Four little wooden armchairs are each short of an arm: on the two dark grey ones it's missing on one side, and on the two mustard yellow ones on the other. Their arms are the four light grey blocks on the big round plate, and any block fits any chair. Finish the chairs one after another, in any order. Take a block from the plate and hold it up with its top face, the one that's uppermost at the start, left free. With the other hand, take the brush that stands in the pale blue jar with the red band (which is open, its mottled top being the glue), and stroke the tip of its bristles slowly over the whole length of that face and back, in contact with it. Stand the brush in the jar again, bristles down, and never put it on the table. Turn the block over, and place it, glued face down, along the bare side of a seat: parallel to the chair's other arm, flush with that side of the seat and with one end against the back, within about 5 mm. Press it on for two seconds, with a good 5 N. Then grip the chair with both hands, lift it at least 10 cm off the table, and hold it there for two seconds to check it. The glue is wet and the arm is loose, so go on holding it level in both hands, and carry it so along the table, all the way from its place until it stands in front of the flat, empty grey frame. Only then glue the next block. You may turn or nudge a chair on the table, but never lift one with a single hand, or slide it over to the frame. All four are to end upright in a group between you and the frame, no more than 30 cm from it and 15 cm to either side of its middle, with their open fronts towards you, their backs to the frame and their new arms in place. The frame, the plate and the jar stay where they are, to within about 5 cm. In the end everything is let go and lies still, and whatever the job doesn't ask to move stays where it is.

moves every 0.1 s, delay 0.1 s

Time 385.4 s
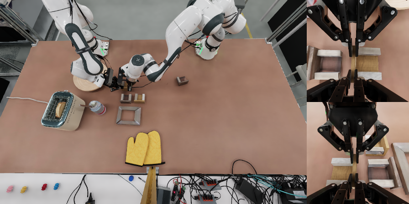C569 R435714365565576500499500400010e379569432 L446715366466594503503498600010e565607416

R499518490 L500518490
R499516490 L500516490
R499517490 L499517490
R498517490 L499518490
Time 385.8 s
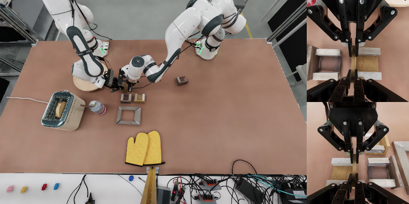C569 R435717365566576500499501400010e380570430 L446717366466594503503498600010e564608415

R498517490 L499517490
R498516490 L499516491
R499513490 L499513491
R498513490 L499512491
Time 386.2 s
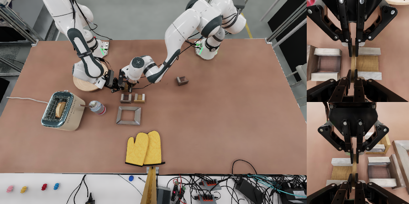C569 R435718365566575500499501400010e381571429 L446719366466594503503498600010e564609415

R498513490 L499512491
R498513490 L499512491
R498513490 L499512491
R498513491 L499512491
R498513492 L499512492
